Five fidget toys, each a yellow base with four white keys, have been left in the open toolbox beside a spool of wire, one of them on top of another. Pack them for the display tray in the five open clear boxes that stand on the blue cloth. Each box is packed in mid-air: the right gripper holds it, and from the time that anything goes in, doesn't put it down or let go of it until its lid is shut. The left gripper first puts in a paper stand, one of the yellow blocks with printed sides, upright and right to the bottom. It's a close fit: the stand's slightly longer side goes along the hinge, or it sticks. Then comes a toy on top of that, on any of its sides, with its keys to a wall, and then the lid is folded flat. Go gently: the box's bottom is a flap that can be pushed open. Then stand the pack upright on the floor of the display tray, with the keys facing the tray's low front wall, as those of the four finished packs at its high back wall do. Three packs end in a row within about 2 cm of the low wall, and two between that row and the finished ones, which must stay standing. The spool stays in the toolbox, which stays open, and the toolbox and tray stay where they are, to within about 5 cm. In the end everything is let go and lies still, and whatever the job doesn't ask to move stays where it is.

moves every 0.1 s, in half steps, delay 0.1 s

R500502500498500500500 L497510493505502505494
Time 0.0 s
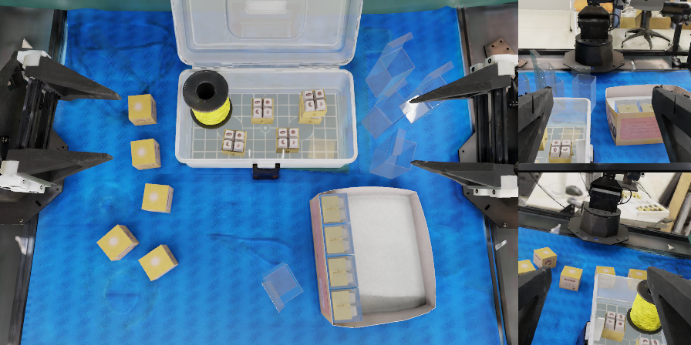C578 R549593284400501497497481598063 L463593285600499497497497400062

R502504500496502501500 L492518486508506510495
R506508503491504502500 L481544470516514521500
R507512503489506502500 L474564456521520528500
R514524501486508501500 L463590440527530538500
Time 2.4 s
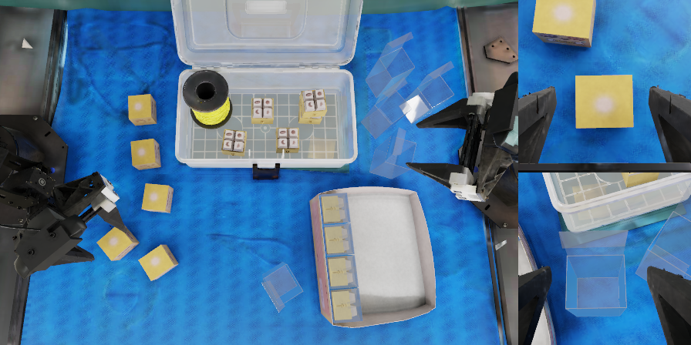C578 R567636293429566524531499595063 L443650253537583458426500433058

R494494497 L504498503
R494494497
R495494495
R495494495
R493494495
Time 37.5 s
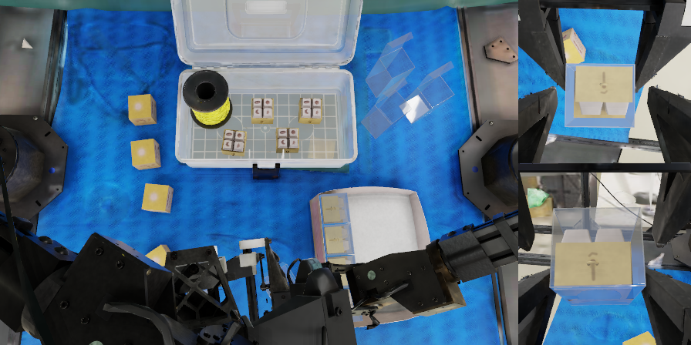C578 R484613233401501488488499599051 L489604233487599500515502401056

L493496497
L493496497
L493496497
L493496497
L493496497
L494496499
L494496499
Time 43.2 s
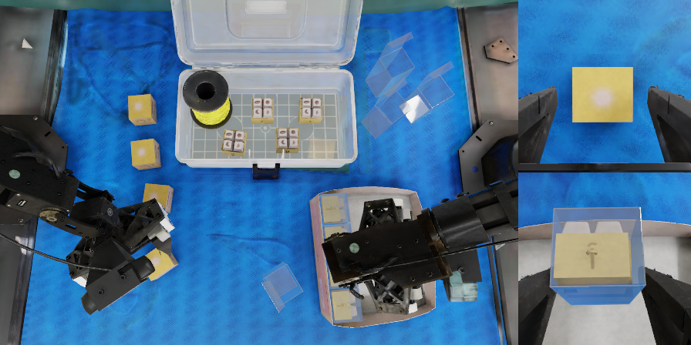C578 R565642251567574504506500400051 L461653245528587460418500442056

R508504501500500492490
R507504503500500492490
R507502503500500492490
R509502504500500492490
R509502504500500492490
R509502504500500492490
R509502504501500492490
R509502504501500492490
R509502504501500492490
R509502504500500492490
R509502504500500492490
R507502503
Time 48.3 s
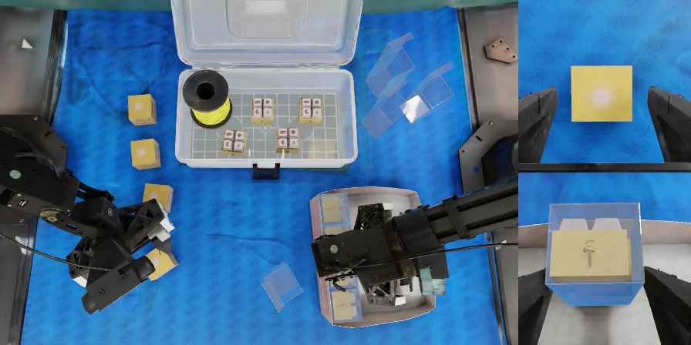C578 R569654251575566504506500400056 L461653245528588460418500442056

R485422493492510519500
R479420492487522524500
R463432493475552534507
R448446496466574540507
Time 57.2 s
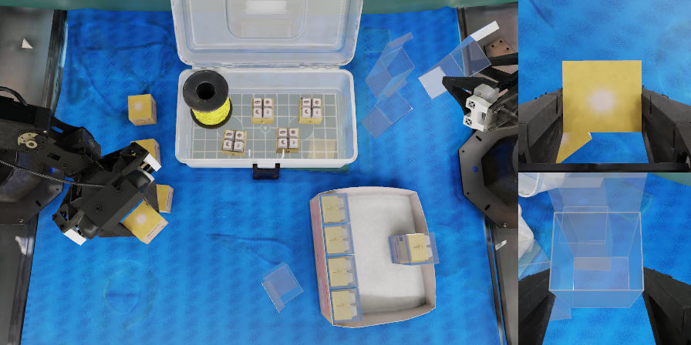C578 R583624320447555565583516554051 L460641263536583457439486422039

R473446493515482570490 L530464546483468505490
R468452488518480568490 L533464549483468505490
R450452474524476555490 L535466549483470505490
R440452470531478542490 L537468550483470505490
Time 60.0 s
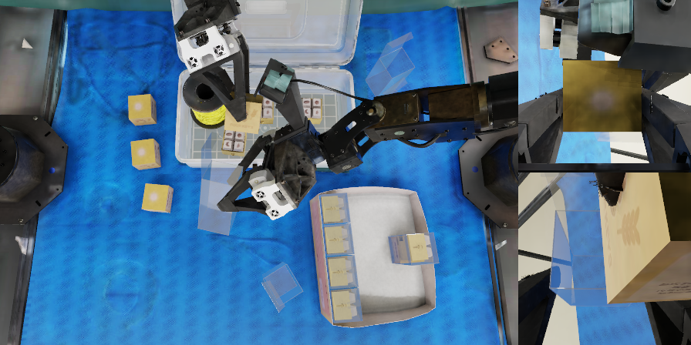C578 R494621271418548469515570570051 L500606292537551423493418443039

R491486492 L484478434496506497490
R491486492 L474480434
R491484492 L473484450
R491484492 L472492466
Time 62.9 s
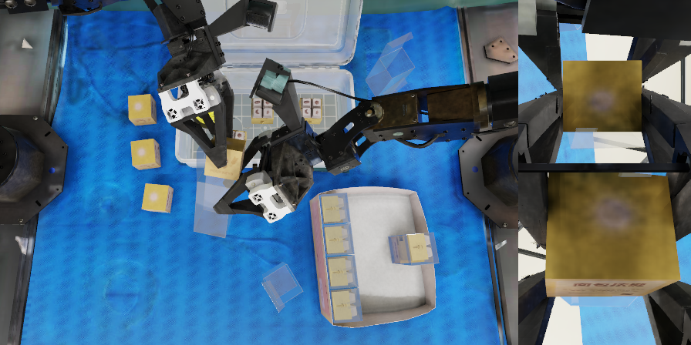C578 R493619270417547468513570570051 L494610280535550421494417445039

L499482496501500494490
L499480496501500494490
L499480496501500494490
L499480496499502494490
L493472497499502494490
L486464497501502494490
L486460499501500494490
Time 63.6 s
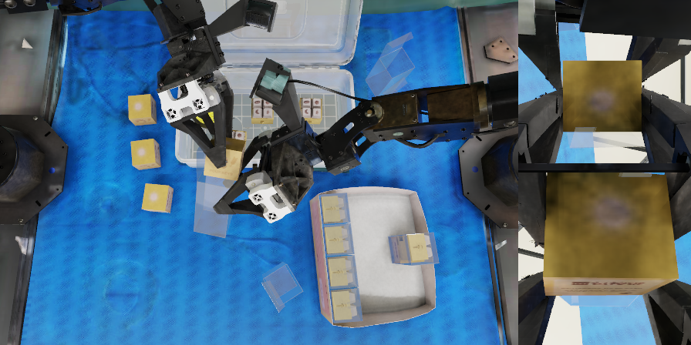C578 R493619270417547468513570570051 L493609280534550420493417445039

L486462499
L489468502
L493476503
L496480501
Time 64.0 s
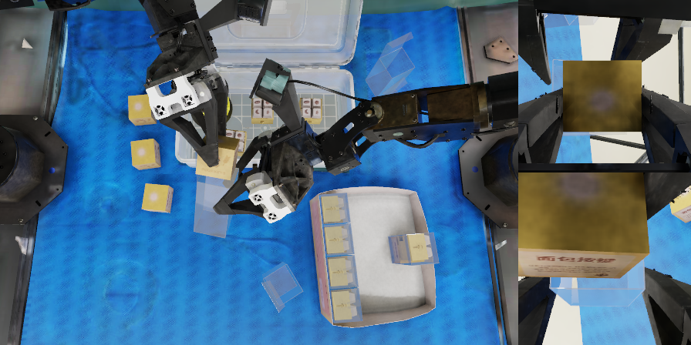C578 R493619270417547468513570570051 L492606280534550420492417445039

L498482500
L498482500
L498484502
L500486502
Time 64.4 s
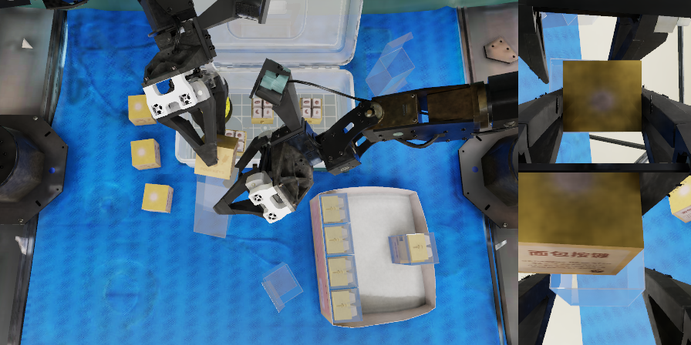C578 R493619270417547468513570570051 L491605280535550421492417444039

L500486502
L500486500
L500488500
L500488500
L500488500
L500488500
L500488502
L500490500
L500494500
L502496500
hold
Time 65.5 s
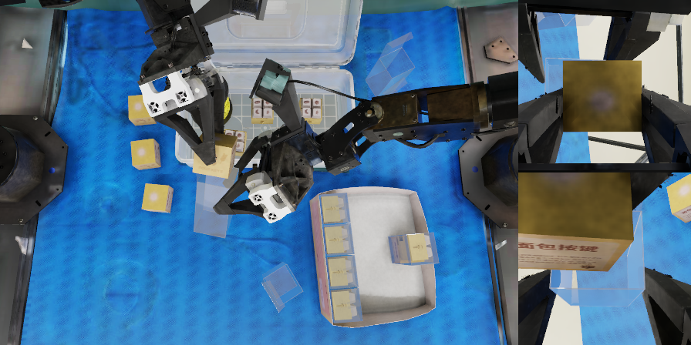C578 R493619270417547468513570570051 L491604280535549421492417445039

hold
L502508498
L503518494498502500490
L502530490
L501540486498506500490
L500544488
L500546488
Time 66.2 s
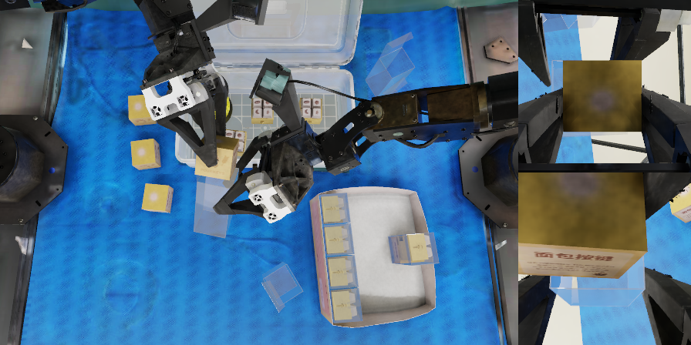C578 R493619270417547468513570570051 L492608279536548420489417445039

L500544488502504502490
L500538488504502503490
L497530485512502500490
L495522483521504498490
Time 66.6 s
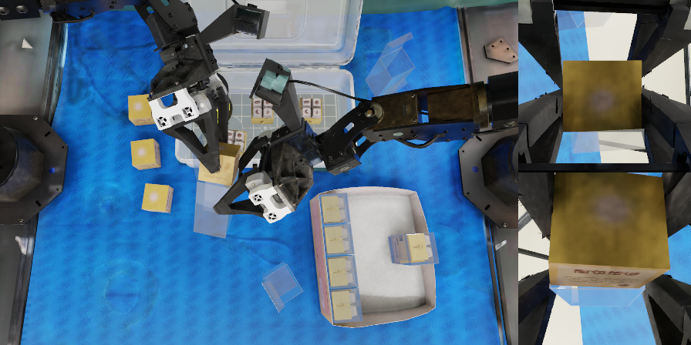C578 R493619270417547468513570570051 L492612279536550421490418444039

L494518480527504497490
L494516480527504497490
L495510485519504497490
L494506489511504498490
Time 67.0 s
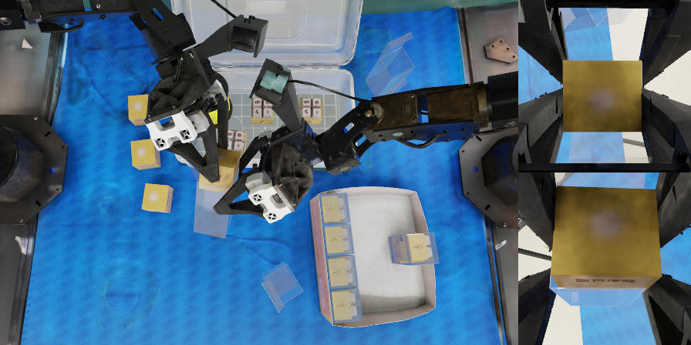C578 R493619270418547468513570570051 L492613277537560429487428432039

L495504493
L495506493
L495506493
L497504493
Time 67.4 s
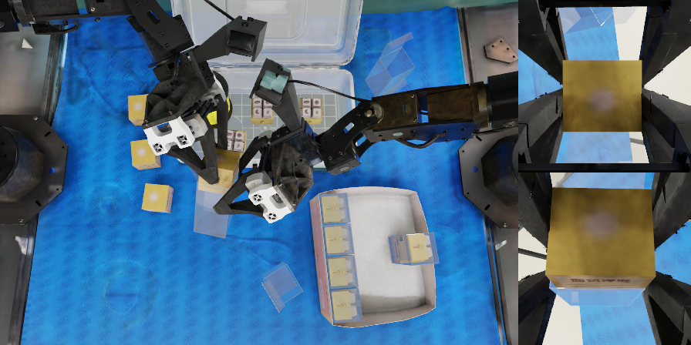C578 R493619270418547468513570570051 L491613276537561430486429431039

L497506493
L497506493
L496506491
L496506491
L497506493
L497506493
L497506493
L497506493
L497506493
L497506493
L497508493
L497506493
L497506493
L497508493
L497508493
L497506493
L497506493
L497504493
L497506493
L499506496
L497506495
L497506495
L495510493
L495510493
L497508495
L497506495500502500525
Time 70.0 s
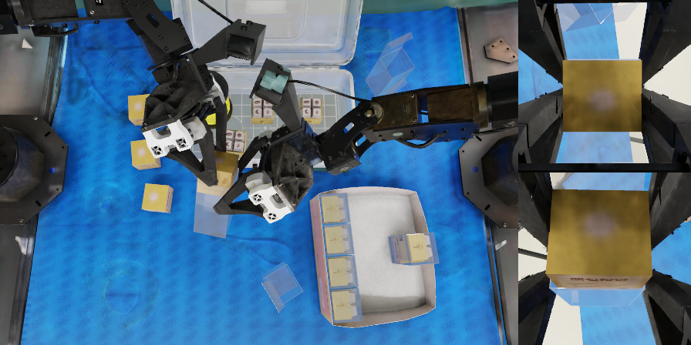C578 R493619270418547468513570570051 L491614276537561430486429431039

L497506495500502500525
L498508498502502500518
L498510498
L498508498
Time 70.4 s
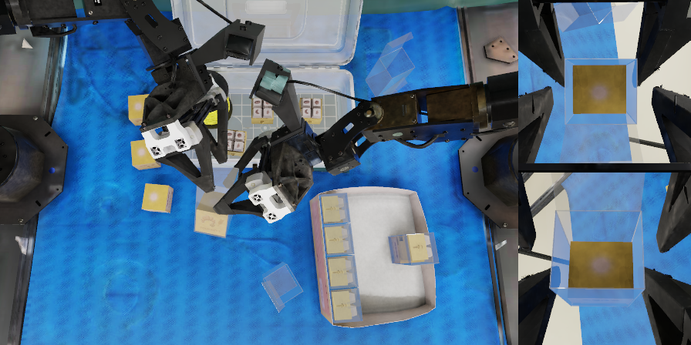C578 R493619270418547468513570570051 L491614276537561430486429431062

L499508496
L499508496
L496504497
L496500499
L486480522
L476458542
R499498494500498502490 L470444572
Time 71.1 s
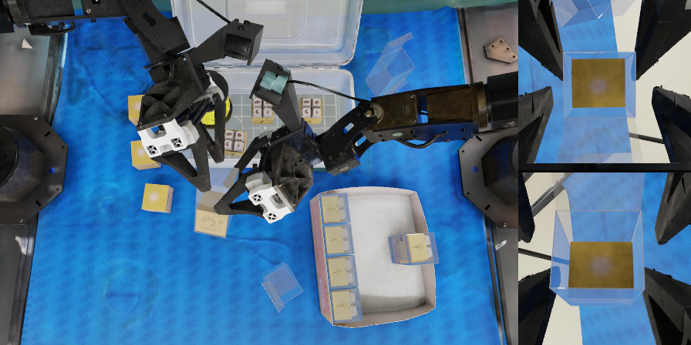C578 R493619270418547468513570570051 L489611278535561429485429431062

R498498491501496506490 L469442586
R495496475505488515490 L477458591501500496495
R491498460506482520490 L485474591502500498495
R492504446506482522490 L493488590
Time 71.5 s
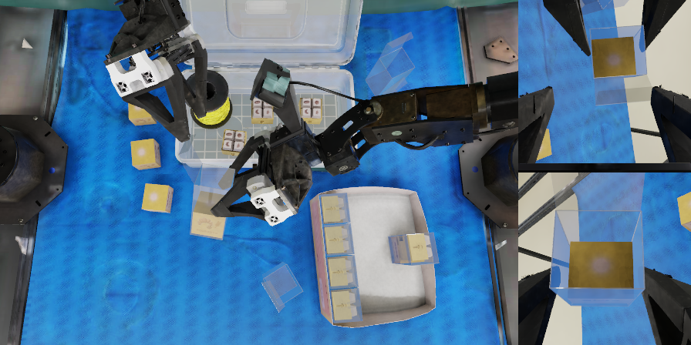C578 R491617267415540465502567574051 L484602293537561430485429431058

R493508440508482524490 L497496591
R495510438509486526490 L499500589502502498500
R495508442509490528490 L500500587507504497500
R492508444511494529490 L509510569526520493500
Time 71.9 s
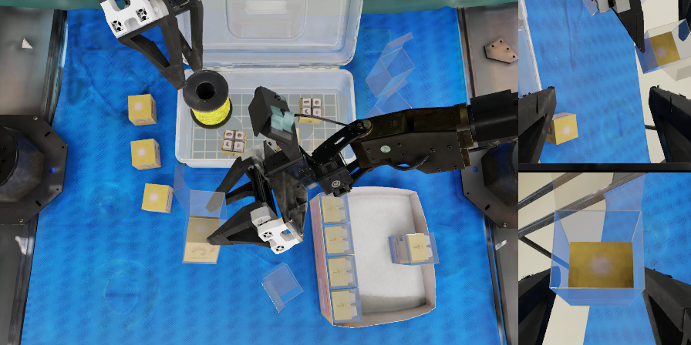C578 R489615258413527460482558579051 L483601308536562431484431430058

R492510444515498529490 L519520552543532488500
R492508444517502528490 L538536534551546487500
R494508444519504526490 L557548521555556490500
R494508444523508527490 L575562510554562492500
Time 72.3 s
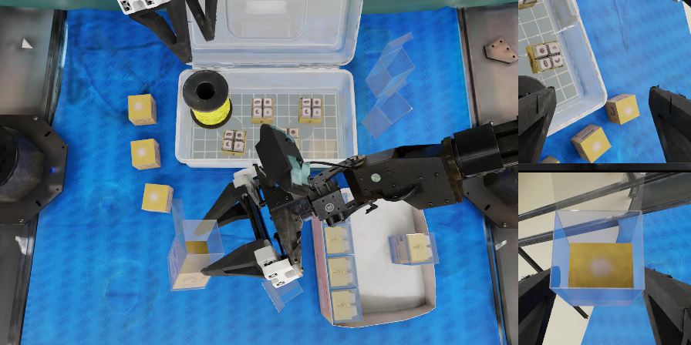C578 R487614249408514462471541586051 L488605316526578443461454420058

R494506448525512527490 L586572508552564492500
R492502446528516526490 L595578506552566494500
R490498447528518524490 L599580504550566495500
R490498447531522520490 L602582499550566495500
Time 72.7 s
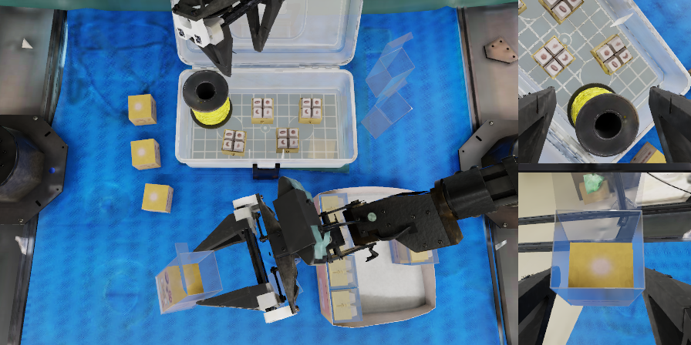C578 R485614240404505472474517595051 L504618317510592462428480433058

R489496449531524518490 L602582497550566493500
R493500462522518510490 L596578496550568495500
R497500473511514506490 L593574495549568497500
R498502489504508503490 L578564498551566499500
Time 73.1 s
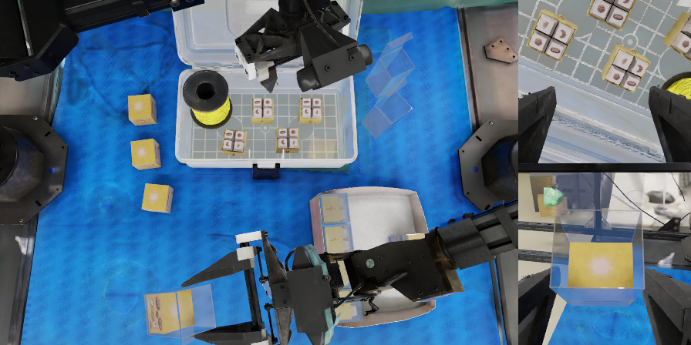C578 R484613233401501484484499599051 L521633316502599487406498466058

R499502494 L563556500551566501500
R501502494 L542544502542554502500
R501504492 L528540503534540504500
R501502492 L515526505520522502500
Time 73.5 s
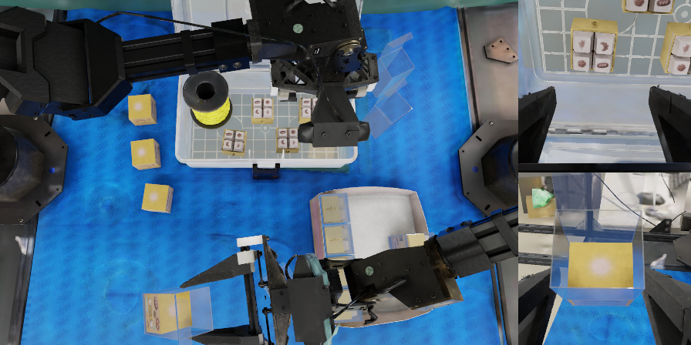C578 R483613234401500487487499599051 L529642315500599511400500500058

R502502490 L507520505512510500500
R501500492 L503510505506504499500
R501502492 L499506504
R503502493
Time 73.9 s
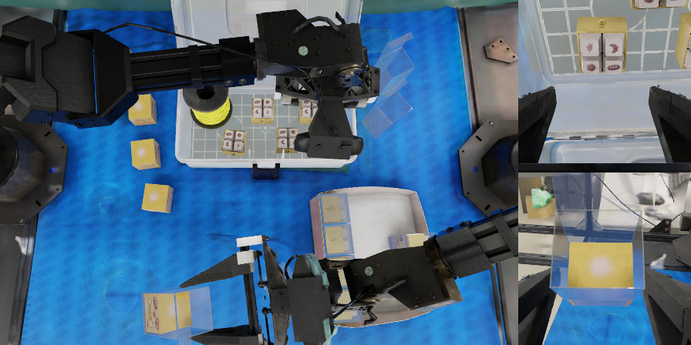C578 R483613234401500487487499599051 L530645315501599515400500504058

R504502491
R503502493
R503502493
R503502493
R503502493
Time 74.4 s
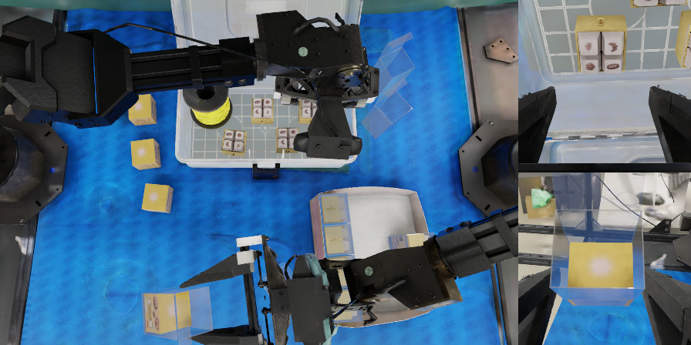C578 R483613234401500487487499599051 L530645316500599516400499505058

R503504493
R501504496
hold
hold
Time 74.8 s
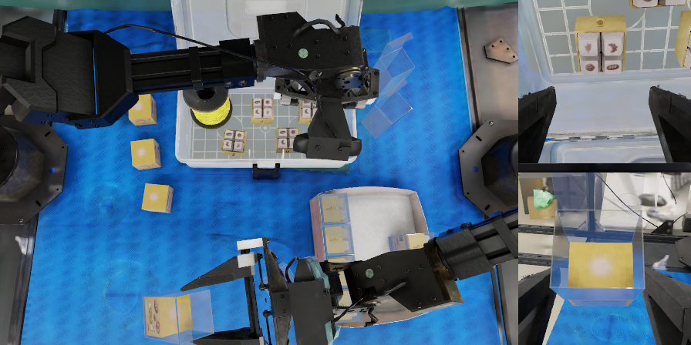C578 R483613233401500486486498599051 L530645316500599516400499505058

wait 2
L500502498
L500506498500498500500
L499520496
L499534494
L499550496
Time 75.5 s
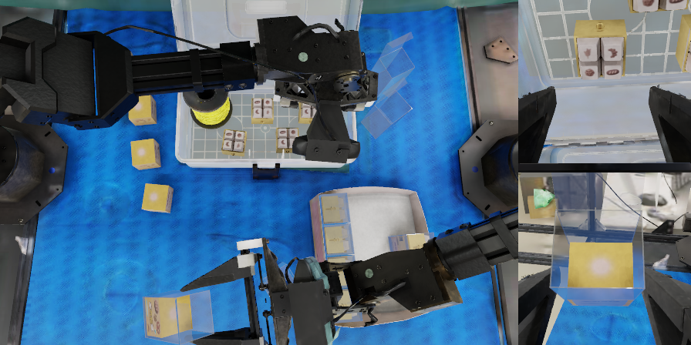C578 R483614233401500486486498599051 L529648315500599517400499506058

L500560498498496500500
L500564500
L498568502
L495562503
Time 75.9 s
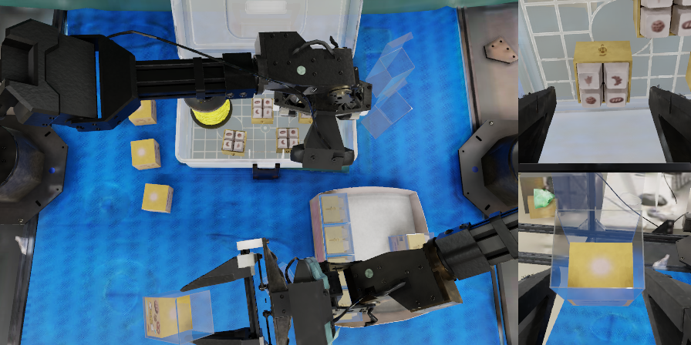C578 R483614233401500486486498599051 L530655314501599516400500506058

L497554504
L497540504
L495530503
L495522503499496504492
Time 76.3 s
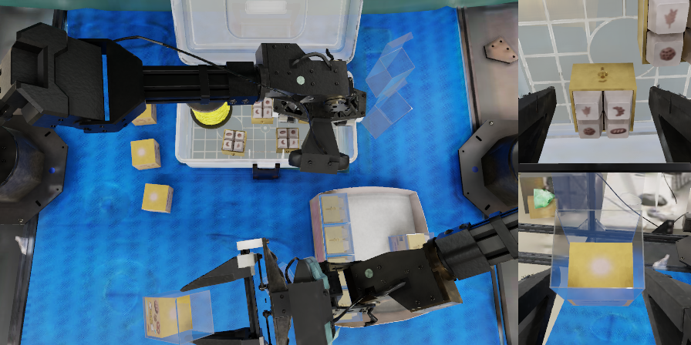C578 R483614233401500486486498599051 L530662314501599516400500506058

L495518503499496504492
L497514504500496502484
L499512504500496500484
L499512504500496502484
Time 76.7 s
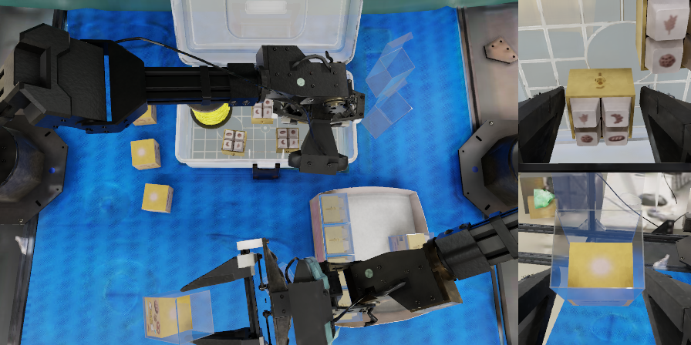C578 R483614233401500486486498599051 L530663314500599516400500505042

L497512504500498502484
L497510504500498502492
L497510504500496502492
L497512504500496502492
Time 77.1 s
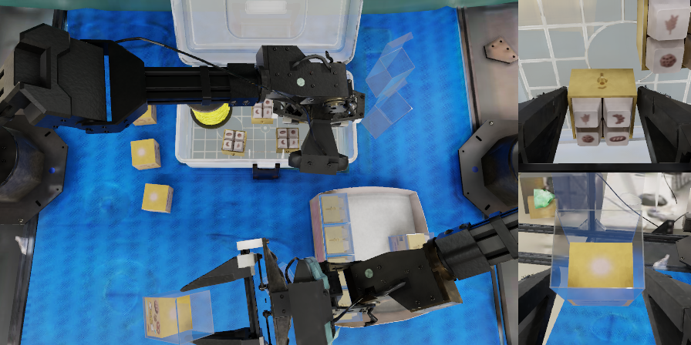C578 R483614233401500486486498599051 L530663314500599516400500505041

L499510504
L501504504
L502498502500498500490
L506474503500498498490
L509450504501498496490
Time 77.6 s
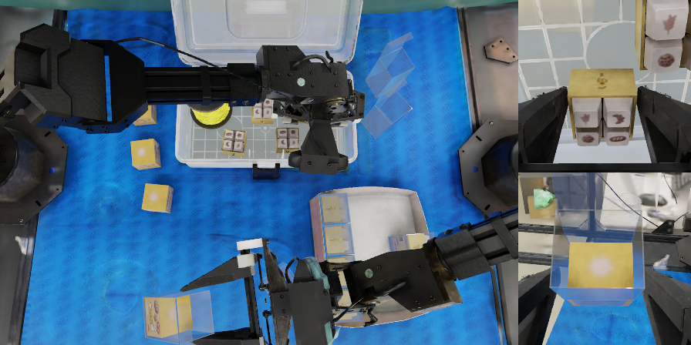C578 R483614233401500486486498599051 L529662314500599516400499505041

L507418503501496494490
L505392505501498494490
L491370504501498494490
L477362504501498494490
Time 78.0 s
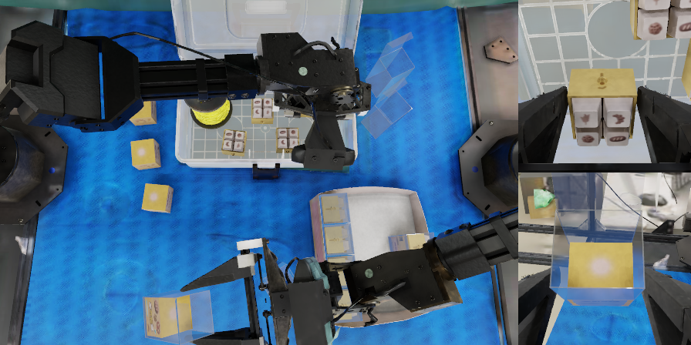C578 R483614233401500486486498599051 L529650314499599516400498504041

L460358505501496492490
L448358504501492492490
L443372497500476488490
L444384495501460484490
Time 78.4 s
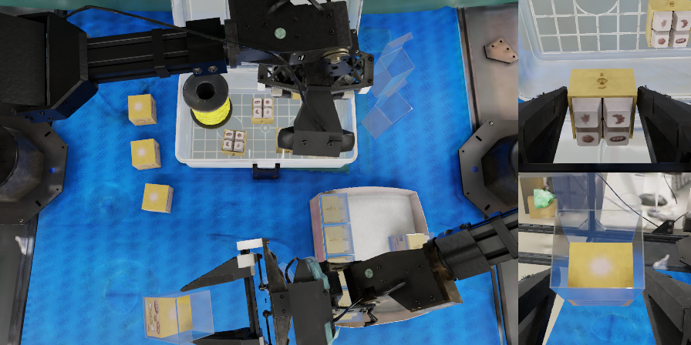C578 R483614233401500486486498599051 L522629313502599517400502501041

L449398480501442476490
L451408466499430471490
L457416437496428467490
L459422417494430466490
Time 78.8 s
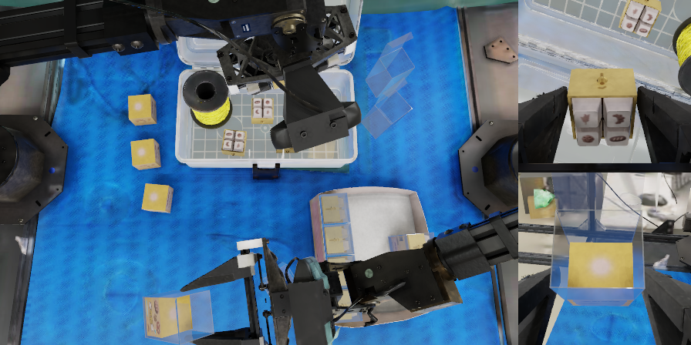C578 R483614233401500486486498599051 L512610309511597520411518459041

L463428395491434464490
L465436385487438463490
L469446374482442464490
L472456367478444467490
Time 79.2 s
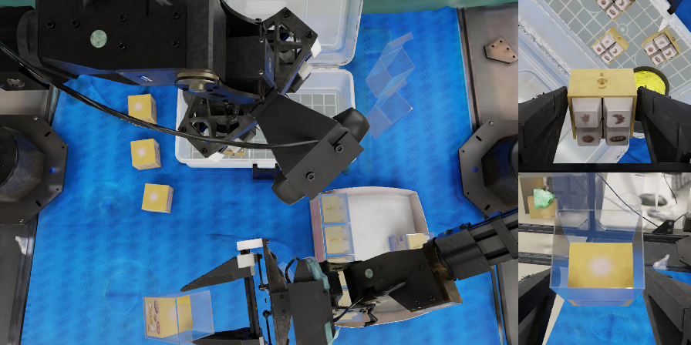C578 R483614233401500486486498599051 L506599291523595519436530429041

L480470360475448471490
L484478357473450470490
L493492356468448474490
L497500357466448477490
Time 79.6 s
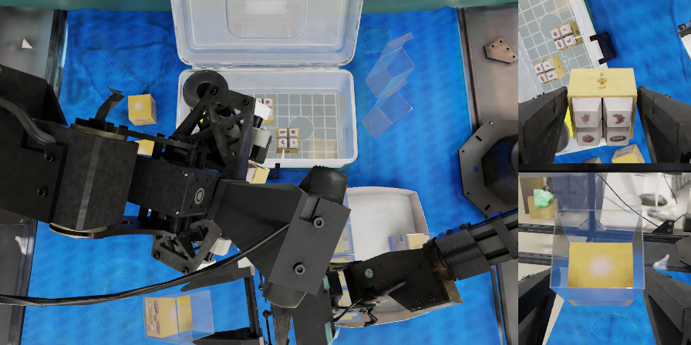C578 R483614233401500486486498599051 L501593262537592513475523406041

L503512368467448482490
L509522376468448486490
L513528401476460489490
L510530425483470493490
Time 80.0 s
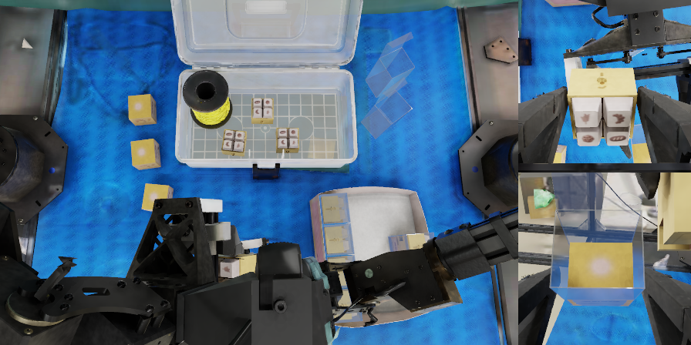C578 R483614233401500486486498599051 L500595240543590506507504400041

L504526456493484497490
L500524478498492498490
L500522492
L500520498
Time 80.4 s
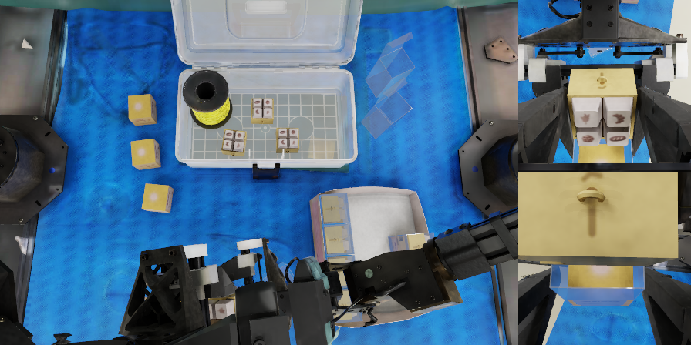C578 R483614233401500486486498599051 L498598234544590506514499401041

L504510501
L504502501
L506502501
L506500501
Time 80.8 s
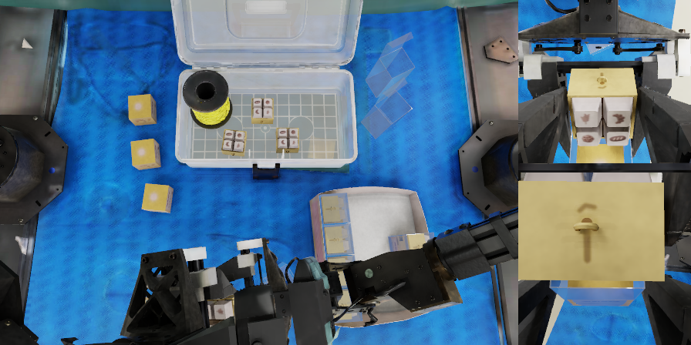C578 R483614233401500486486498599051 L498599234544590506514500401041

L506500501
L506502501
L506500501
L504502501
L504502501
hold
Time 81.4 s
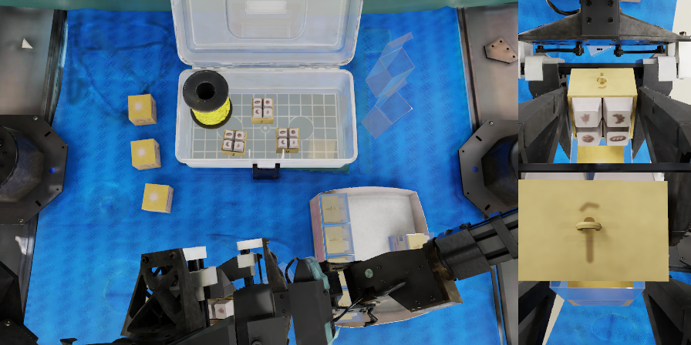C578 R483614233401500486486498599051 L499599234544589507515500401041

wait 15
L494504501499502506490
L487506502498502510490
L481510503500502512490
L479512502500502510490
L481516503501502506490
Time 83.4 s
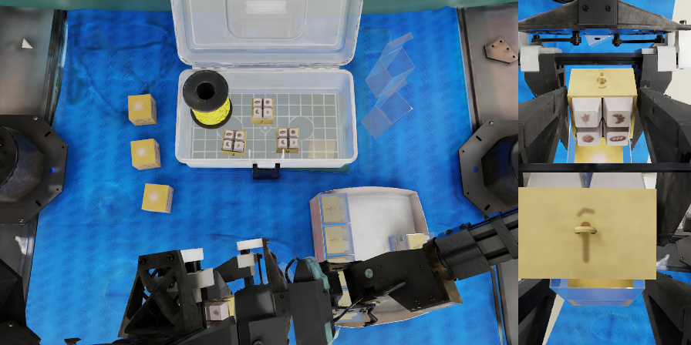C578 R483614233401500486486498599051 L496600234540592505514499401041

L483524503
L485524503500502500490
L486518501499500494490
L478518500502500490490
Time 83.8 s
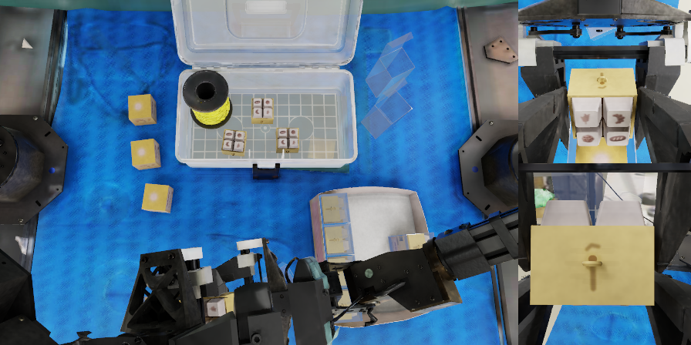C578 R483614233401500486486498599051 L496604234540591506514500401041

L468518496503502486490
R503498496 L469512492502504490490
R503494494 L470512488
R503494494 L472512487
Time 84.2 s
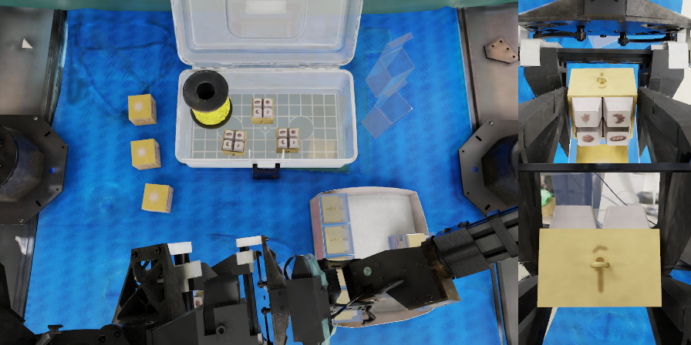C578 R483614234401501487487499599051 L495604235549587507515500401041

R503494493 L472512487
R504494491 L474514487
R504494491 L474512487
R503496493 L474514485501502506490
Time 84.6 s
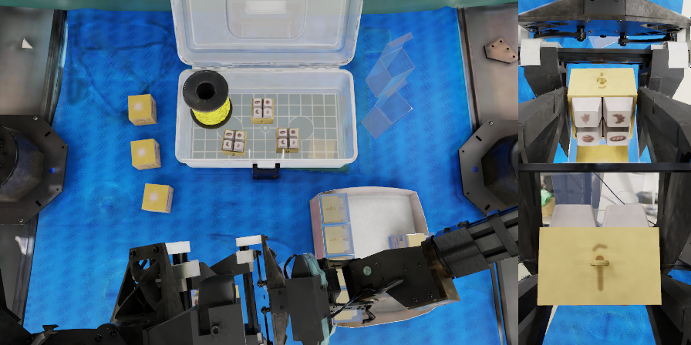C578 R483614234401501487487499599051 L495604236549587507515500401041

R503496493 L474514485501502506490
R504494491 L474514485501504506490
R503496493 L474514485501504506490
R503494493 L474514485501504506490
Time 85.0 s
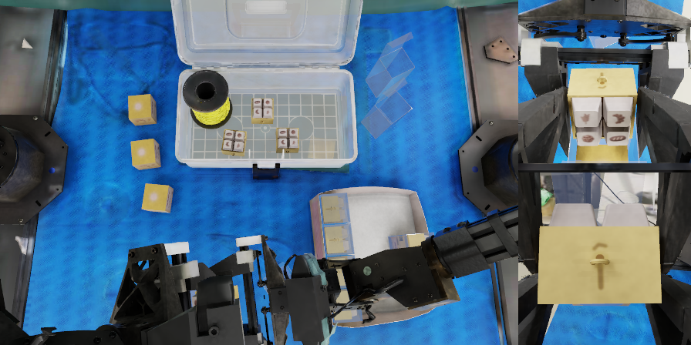C578 R483614234401501487487498599051 L495604236550586508515500401041

R503494493 L474514485499504506490
R503494493 L474514487499502508490
R503496493 L474514485499502508490
R504496491 L474514485499502508490
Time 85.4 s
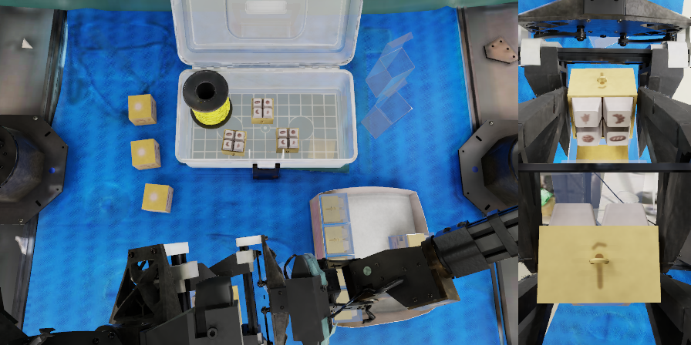C578 R483614234401501487487499599051 L495604236550586508515500401041

R503496493 L486504489499502506490
R503496493 L500492492
R503496493 L513482494499500504490
R503494493 L530474502
R503496494 L533464506500502508490
R503496496 L535462511499502516490
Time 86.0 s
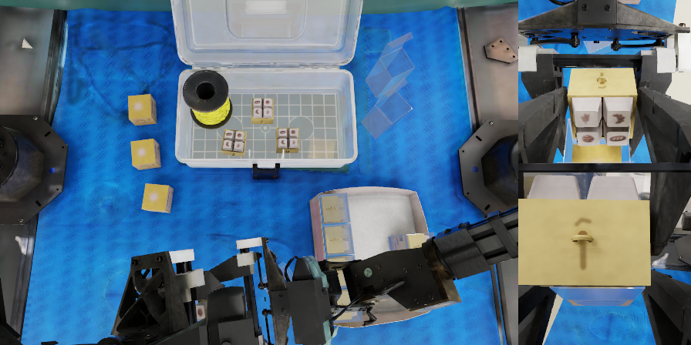C578 R483614233401500486486498599051 L497600234548588507515499401041

R502496498 L521474508497502514490
R500496498 L507486503498502512490
L490504500499502506490
L476514497
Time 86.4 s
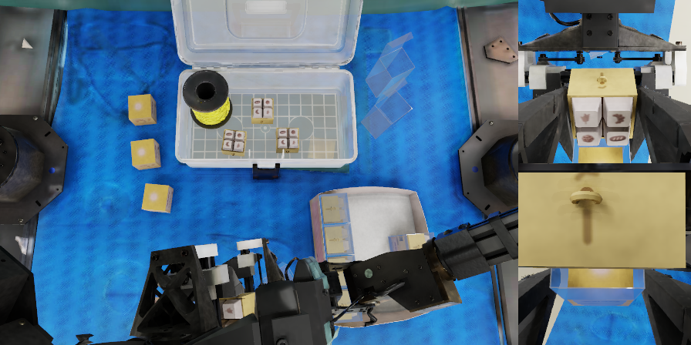C578 R483614233401500486486498599051 L500596235541591505514499401041

L476516499
L478504500
L484496501
L487492502
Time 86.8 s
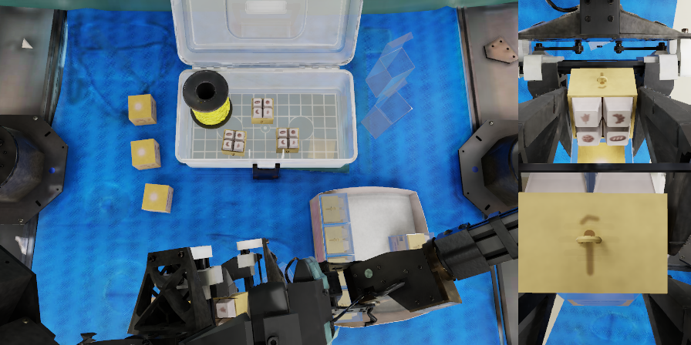C578 R483614233401500486486498599051 L498600234540591506514500401041

L491492502
L492492500
L492492500
L492490500
L492492500
L492492500
L492492500
L492492500
L492490500
L492492500
L492490500
L492490500
L492492500
L494494501
